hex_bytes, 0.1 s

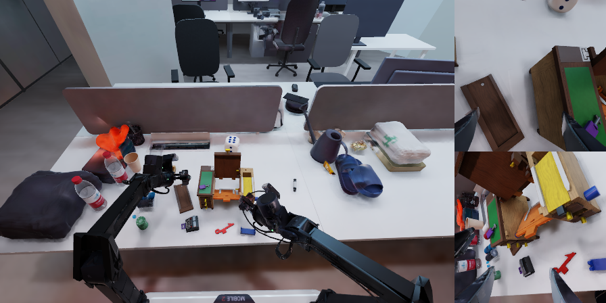R 76 660 360, -42 61 67, 66 71 -23, 53. L -197 701 512, 37 71 59, 92 -34 -17, 83. Camera 865, 1 72 69, 100 -1 0

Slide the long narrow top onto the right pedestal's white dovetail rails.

7D27D07CB87C7B48AA51B8187AD85B88D78877D0F2
